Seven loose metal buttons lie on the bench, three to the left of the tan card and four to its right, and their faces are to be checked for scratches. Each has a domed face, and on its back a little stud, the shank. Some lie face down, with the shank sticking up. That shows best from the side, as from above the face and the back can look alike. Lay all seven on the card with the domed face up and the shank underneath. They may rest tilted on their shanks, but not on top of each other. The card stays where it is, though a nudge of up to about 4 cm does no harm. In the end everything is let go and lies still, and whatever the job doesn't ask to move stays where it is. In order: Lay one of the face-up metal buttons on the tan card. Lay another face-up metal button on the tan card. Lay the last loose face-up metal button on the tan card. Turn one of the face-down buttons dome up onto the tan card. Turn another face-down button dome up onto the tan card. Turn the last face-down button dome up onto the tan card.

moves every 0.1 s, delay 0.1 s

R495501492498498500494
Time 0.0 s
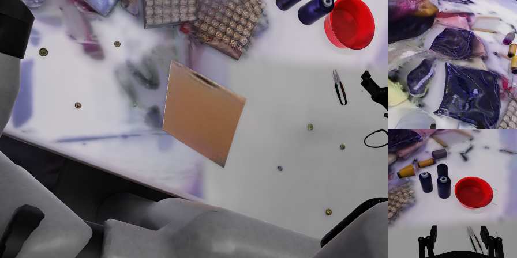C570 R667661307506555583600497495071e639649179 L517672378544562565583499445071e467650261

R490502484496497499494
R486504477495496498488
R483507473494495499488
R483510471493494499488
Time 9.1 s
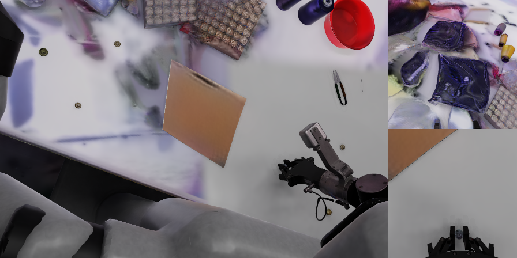C570 R632709258482595527584500555012e660621166 L515673366544566560580501440056e461649254

R486492509 L494507463497505504488e476489477
R485494509502498501500 L492507463497505505488
R484495510502498501500e501505507 L493508462496505505488
R485496510502499501500 L494508463497505504490
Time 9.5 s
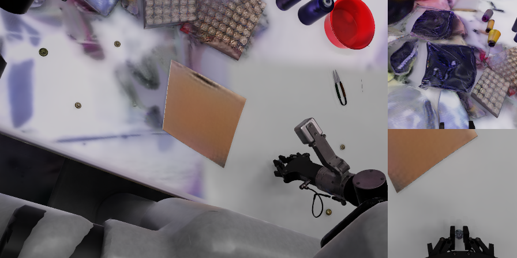C570 R627706260480594528583500556012e659623168 L513675352545571554575502434040e453646246

R485496510502498501500 L495509463497505504494
R485497509 L495510463496505504500
R485498510501499501500 L495510463496505504500
R484498510502499502500 L494511463497504504500
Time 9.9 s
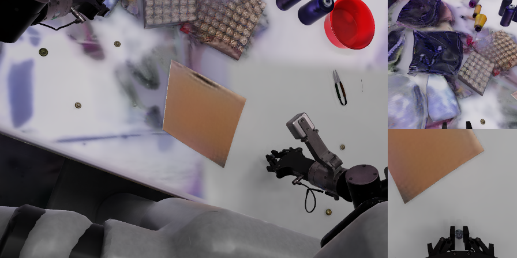C570 R621705264479593529581501558012e659626171 L512678337544576548571503429033e447641237

R484498510502498501500 L494512463497505504500e483481477
R485499509 L495512463496505504500e483479479
R484499511502498501500 L493513464496505505500
R484499511502498501500e500507511 L495514464497505504500
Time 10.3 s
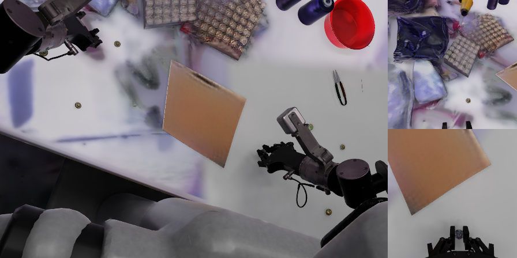C570 R615705267477593530580501560012e657631174 L510682323543580542566504425032e441635228

R485500510502499501500e500506511 L495515464497505504500
R485500510 L495516464496505504500
R485500509501498501500 L495516467496505504500
R485500510 L495516470496505504500
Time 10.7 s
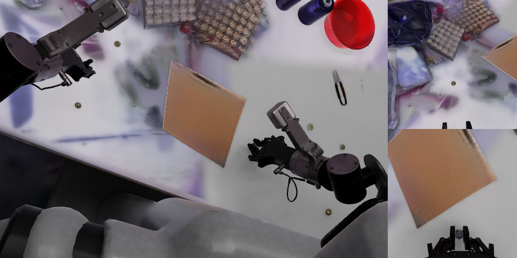C570 R608705270475592531579501561012e656634178 L508688310541584535560504420032e438629220

R486501510502499501500 L496515473497505504500
R484501509502499501500 L497514476497505504500
R485501509502498501500 L498513478496505504500e492486502
R485501509 L498513481496505504500e492487505
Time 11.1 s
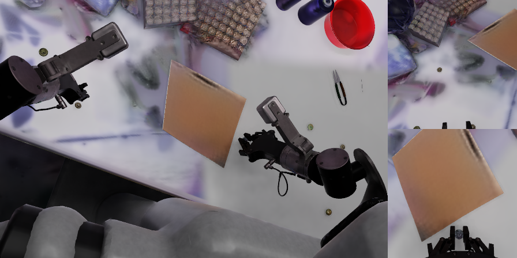C570 R602705274473591532578501563012e654638181 L506694300539587529555503416032e436624217

R486502509501499501500 L498512483497505504500
R485502509501499501500 L498512485497505504500
R488502509502498501500 L498511487497505504500
R489502508e500503510 L498510489497505504500
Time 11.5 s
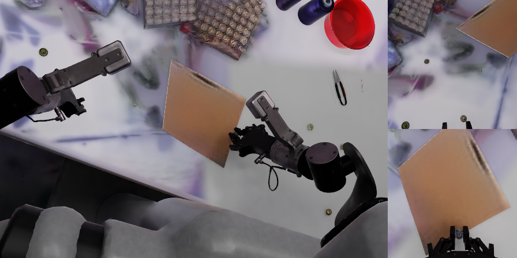C570 R597706277471590533576501564012e652641185 L505698294536590523549503413032e434620219

R494502505 L499506493498503503500
R494501504 L499505495498503503500
R494502504501499500500 L499506495498504503500
R495502504 L499505496498503502500
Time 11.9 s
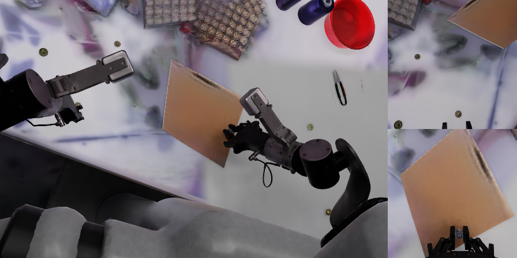C570 R593707279470589534576501565012e651643187 L505701291533593518544502410032e432619222

R496502504501499501500 L499504496498503502500
R495502504 L499505496498504503500
R496502503 L499504497498503503500e496495515
R496501503501499500500 L499504498498502502500e496495513
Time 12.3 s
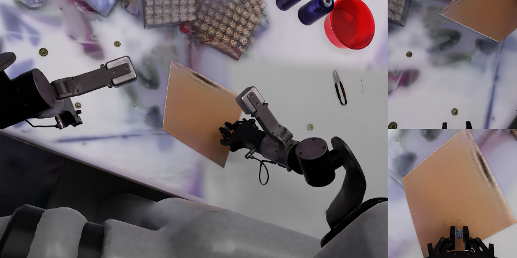C570 R591708280469589534575501566012e651643188 L505703289531594514540500408032e431618226

R496502503e503499505 L499505497499503502500
R497502502 L499504498
hold
hold
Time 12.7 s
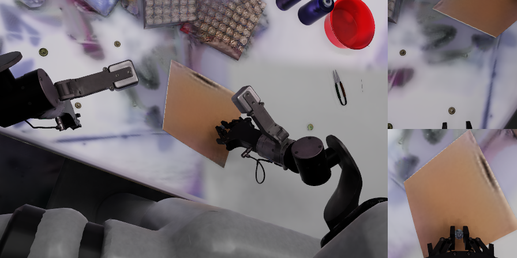C570 R590708281468588535574501567012e651644190 L505704287529595511538499407032e430617229

hold
hold
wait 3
R500501500 L502502502
R500502500 L504504503
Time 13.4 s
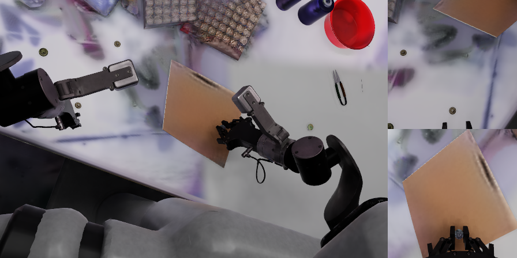C570 R590708281468588535574500567012e651643190 L505704288529595512537500407032e430617229

L503504503
R500502501 L503504502
R500503501 L504505503
R500503500 L504504502
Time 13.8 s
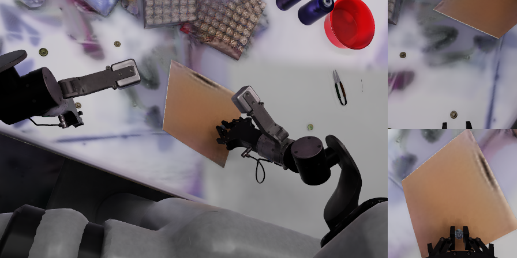C570 R590709281469588535574500567012e651643190 L506706289529595512537500407032e431619231

R499503500 L504504503
R499503500 L504505502
R499503500e503498503 L503505502
R499503500e504497503 L503506502
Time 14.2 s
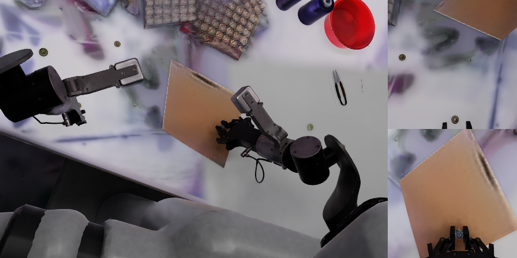C570 R590710281468588535574500567012e651643190 L507708290529595512537500407032e432621233

R501504501 L503506502e501503508
R501503501 L504505502e501502508
R500503500 L503505501
R499503500 L502506501
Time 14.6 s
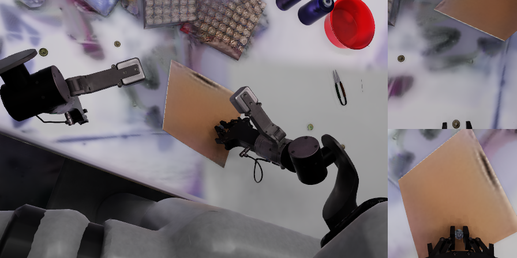C570 R590712281469588535574500567012e652643191 L508710291529595512537500407032e432622235

R500503500 L502506501
R500503500 L502507501
R499503500 L501507501
R499503500 L500506500
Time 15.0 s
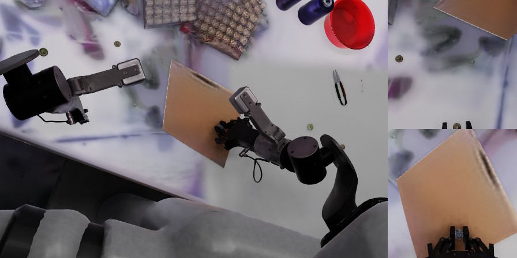C570 R591713281469588535574500567012e652643191 L509713291529595512537500407032e433623235

R499502500 L500504499
L501503499
L500503499
Re504497503 L500503500
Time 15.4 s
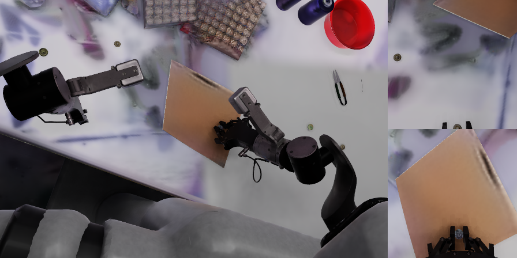C570 R591713281469588535574500567012e652643191 L509714291529595512537500407032e433624235

Re504497503 L500503499
L500503499
L500503499e499498504
L500503499e499498504
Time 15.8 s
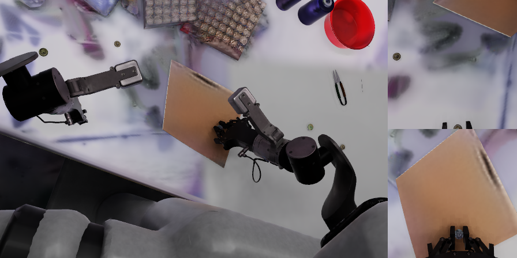C570 R590713281469588535574500567012e653642192 L508715291529595512537500407032e433624235

L500503499
L500503499
L500500500
L500500500
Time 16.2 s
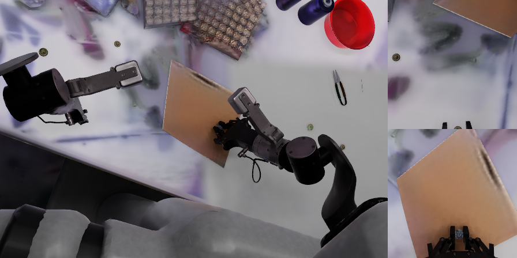C570 R590714281468588535574500567012e653642192 L509716291529595512537500407032e433624236

hold
hold
hold
hold
R500500500500500500520 L500501499500500500494
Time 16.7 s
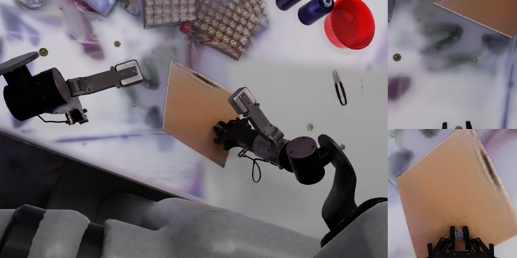C570 R590713281468588535574500567012e653642192 L509716292529595512537500407032e433624236

R500500500500500500520 L500501499500500500494
R500500500500500500515 L500502499500500500488
L500503500500500500488
R500499500 L500503500500500500488
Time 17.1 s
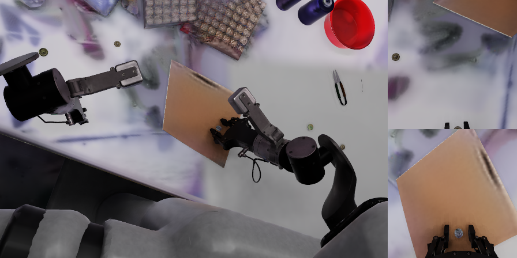C570 R590713281468588535574500567031e653642192 L509716291529595512537500407022e433624236

R500498500 L499502501501500500490
R500493500 L499496501501500500491
R500488500 L499491500500500500493
R504483498 L501487500500501500495
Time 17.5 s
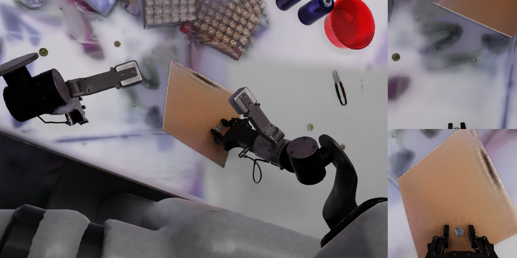C570 R590712281469588534574500567031e653642192 L509716291529595512537500407013e433624236

R508481495499500499500e513487500 L502486500501501499495
R518485488e518480494 L507486499501501499504
R526488485499499498500 L512486497500501499500
R530494480498500498500 L517488498500502499500
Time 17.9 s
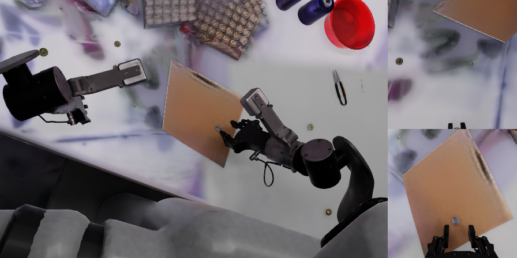C570 R595706278469589534574500567031e658636190 L510711291530595512537500407013e433622236

R529496479498500498500 L520490499501502498500e502504508
R529499478497500498500 L521492499501502498500
R529500478497500498500 L520494498
R529500478498500498500 L521495499501502498500
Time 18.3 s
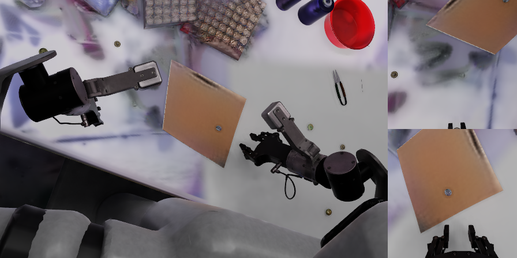C570 R607704270472591531574500567031e665625183 L517707290531594511535499406013e434624239

R529501478498500498500 L523496499501502497500
R530501478497500498500 L522496499
R530501478497500498500 L522496498501501498500
R531502478498499497500 L522497498502502498500
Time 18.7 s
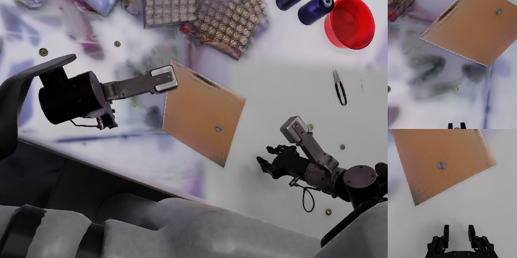C570 R618704263473592529575501567031e670611179 L525706289534594511533499406013e437630241

R531503478497499497500 L522498498
R531503477497500498500 L522498498501501498500
R531503478497500498500 L523497499501502497500e509509510
R532504476497500497500 L521499498e509508511
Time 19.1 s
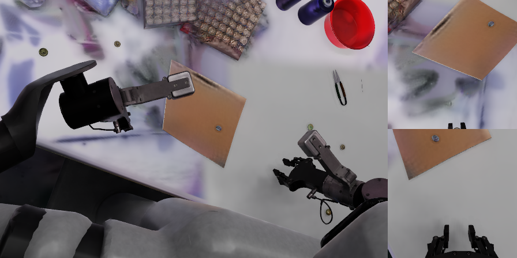C570 R630704255475593527574500567031e673595179 L533706287536593511531499405013e441635242

R531503478497500497500 L520499499
R531503476497500497500 L522499498501501498500
R530503477497500498500 L522499499501502498500
R531504476497500498500 L521500498
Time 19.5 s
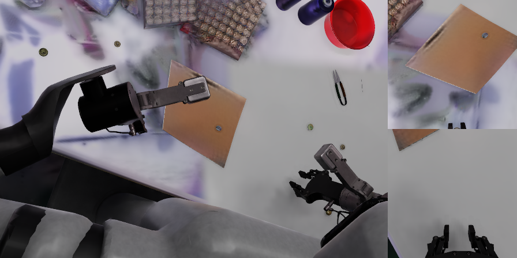C570 R642705247478594525574500567031e675581183 L541706286537592511529500404013e446639245

R530504477497500498500 L521500499501502498500
R529504478497500498500 L522500498501502497500
R527503480497500498500 L521500498
R524503481497500498500 L521500498
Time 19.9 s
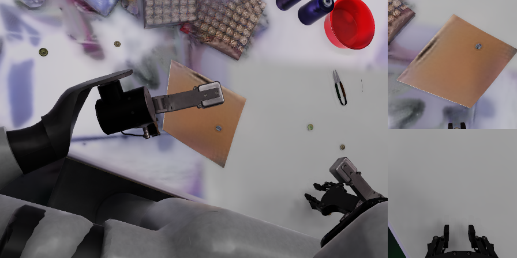C570 R653706240480595522574500567031e674574186 L549706285540591510527499404013e451644247

R521503483497500498500 L521501499501501498500e513508509
R519503484497500498500 L521501498
R517503486 L521501498501502498500
R515503487498499499500 L520501498
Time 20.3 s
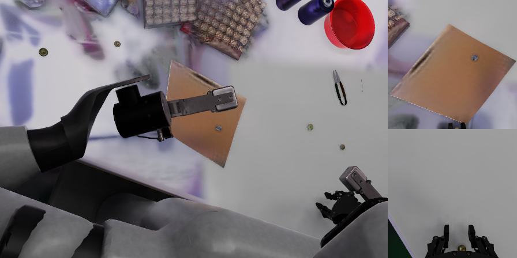C570 R662707234483597520575500567031e674571187 L557707284541590511526500403013e456647249

R514503488497499498500 L518502499501502499500
R512503490497500498500 L516502499
R511503490 L514501499501501498500
R506502493 L508500500
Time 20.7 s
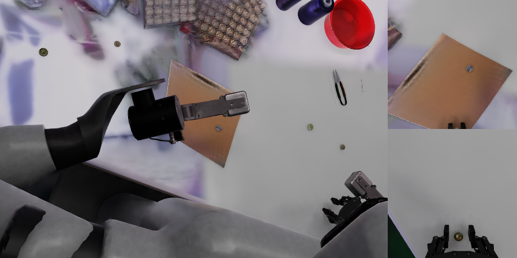C570 R667708230485597517574500567031e673570187 L563708283543590510524500403013e461650251

R505502493498500499500 L508501500
R505502494498499499500 L509501500500501499500
R504501495e500502495 L508500500
R504501495498500499500e500503494 L506501501501501499500
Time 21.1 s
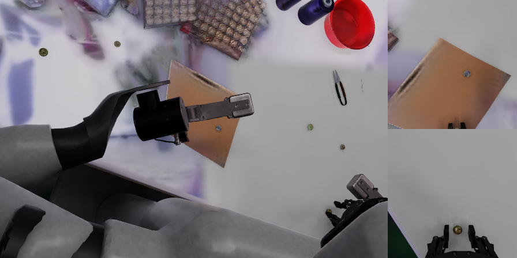C570 R670708228486598515574500567031e673570187 L566709283544589510523499403013e463651252

R504502497498500499500 L507501500501501499500
R503502498 L506501500
R503502497499500499500 L506500500501501499500
R504502496 L507501500e501498507
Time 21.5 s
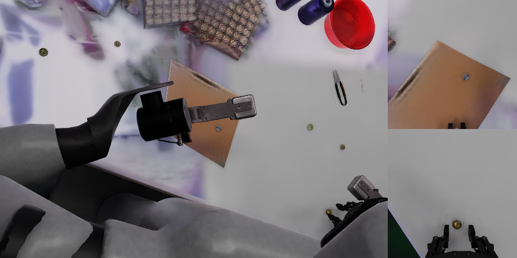C570 R672709226488598513574500567031e673571186 L568709282545589510522500402013e464651253

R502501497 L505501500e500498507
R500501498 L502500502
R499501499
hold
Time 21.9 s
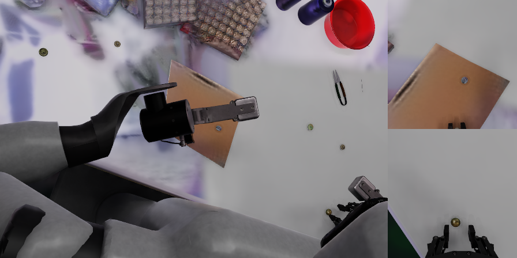C570 R673709226489598513574500567031e673571186 L570710282545589510521500402013e464651254

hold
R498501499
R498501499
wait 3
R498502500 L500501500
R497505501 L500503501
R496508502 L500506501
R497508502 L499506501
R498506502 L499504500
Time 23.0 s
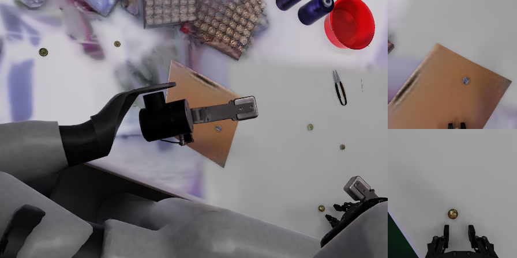C570 R671711226488598513574500567031e674573185 L570711283546588510521500402013e464651255

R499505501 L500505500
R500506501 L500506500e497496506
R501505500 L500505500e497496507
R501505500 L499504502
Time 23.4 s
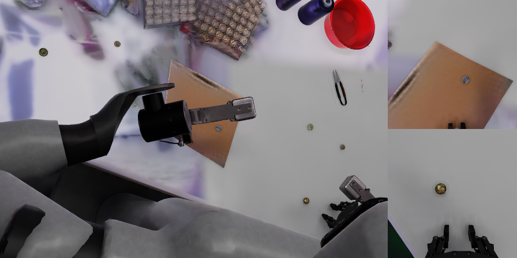C570 R671714226488598513574500567031e674576184 L570713283546588510521500402013e464651255

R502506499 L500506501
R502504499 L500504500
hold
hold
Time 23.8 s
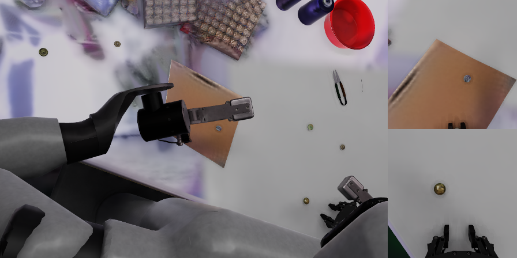C570 R671715226488598513574500567031e674578184 L570714283545589510521500402013e464650256

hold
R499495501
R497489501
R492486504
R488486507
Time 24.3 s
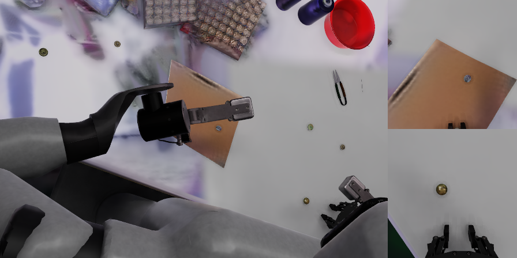C570 R670713226488598513574500567031e674575185 L570714283545589510521500402013e464650256

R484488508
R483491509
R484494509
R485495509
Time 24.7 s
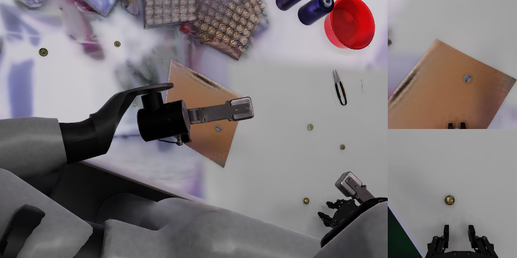C570 R664709228488599512574501567031e674572186 L570714283545589510521500402013e464650256

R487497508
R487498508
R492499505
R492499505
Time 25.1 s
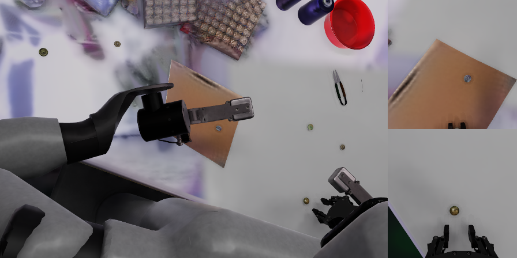C570 R659708231488599512574500567031e674573185 L570714283545589510521500402013e464650256

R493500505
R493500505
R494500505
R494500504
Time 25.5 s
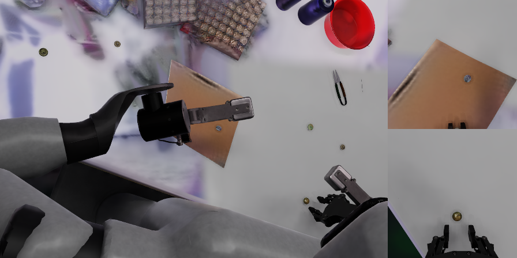C570 R656709232488599512574501567031e674574185 L570714283545589510521500402013e464650256

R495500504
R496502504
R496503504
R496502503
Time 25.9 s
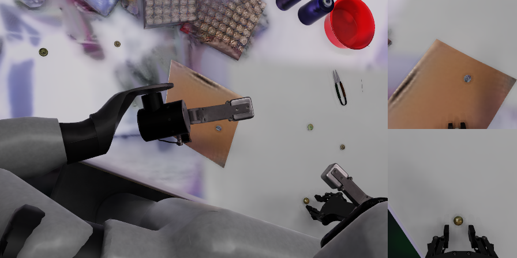C570 R655709233488599512574500567031e674576184 L570714283545589510521500402013e464650256

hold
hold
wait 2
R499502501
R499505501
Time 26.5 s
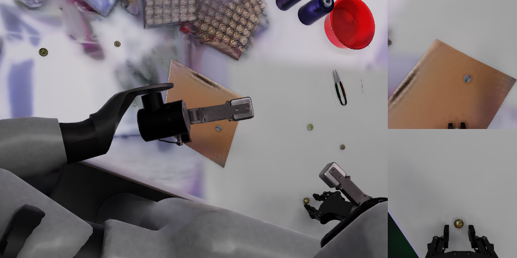C570 R654710233488598513574500567031e674577184 L570714283545589510521500402013e464650256

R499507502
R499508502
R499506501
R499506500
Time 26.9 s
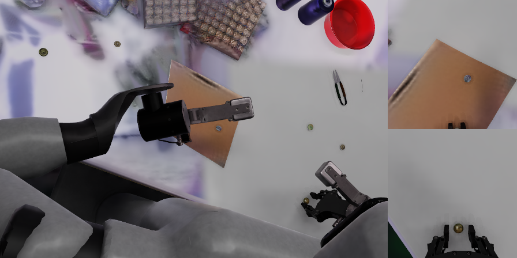C570 R653712234488598513574500567031e674581183 L570714283545589510521500402013e464650256

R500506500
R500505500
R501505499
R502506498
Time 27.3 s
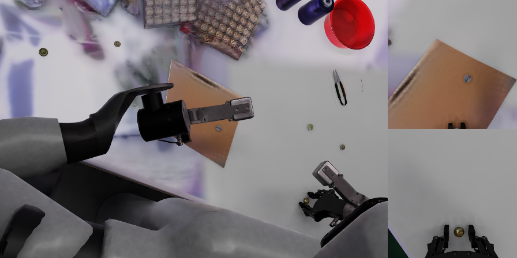C570 R653714234488598513574500567031e675584182 L570714283545589510521500402013e464650256

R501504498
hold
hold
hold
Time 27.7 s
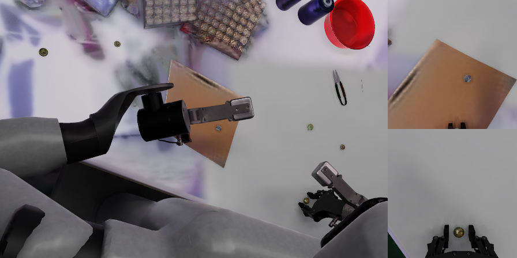C570 R654715234489598513574500567031e675585182 L570714283545589510521500402013e464650256

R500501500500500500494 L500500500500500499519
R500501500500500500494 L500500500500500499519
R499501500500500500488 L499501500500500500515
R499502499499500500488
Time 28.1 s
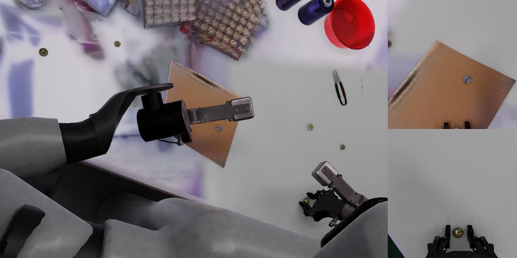C570 R654716234489598513574500567025e675585182 L570714283546588510521500402029e464650257

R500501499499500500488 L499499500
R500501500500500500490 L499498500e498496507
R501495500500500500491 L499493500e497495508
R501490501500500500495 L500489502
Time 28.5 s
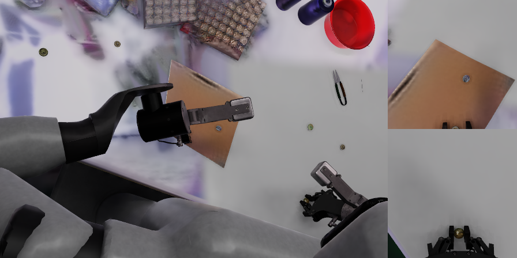C570 R653716234488599512574501567016e674585182 L570714282546588510521500402032e463650257

R498484503501501500495 L499484503501500498500
R494480506502503500495 L497483505501498496500
R485481511503503500504 L489485510502497495500
R477485516503504501500 L483489513502497495500
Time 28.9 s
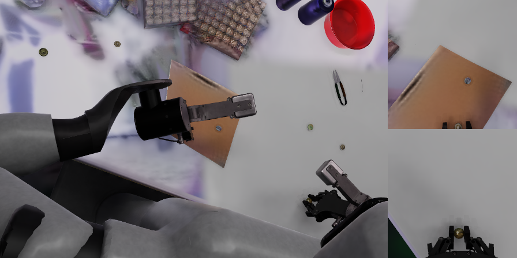C570 R651710235488598514576500565016e674580183 L569708284549586512523500403032e460647258

R471489518503504502500 L479494517502497495500e472478502
R470492521504504501500 L478497517502497495500e473477501
R469494521504504501500 L476499519503497495500
R468496520503505502500 L478500517502497495500
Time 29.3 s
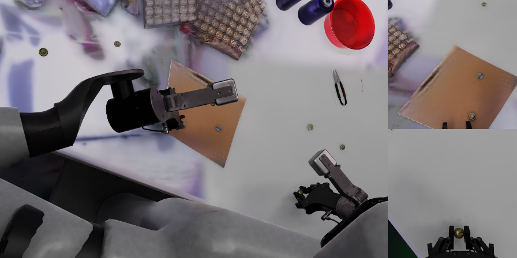C570 R641706241488598518580499560016e674583182 L562705291555582517527502404032e450640257

R469497521503505502500 L477502516502496495500
R468497522504504502500 L477502517502496495500
R468497522504504502500 L476504516502497495500
R468498521504505502500 L476503517502497495500
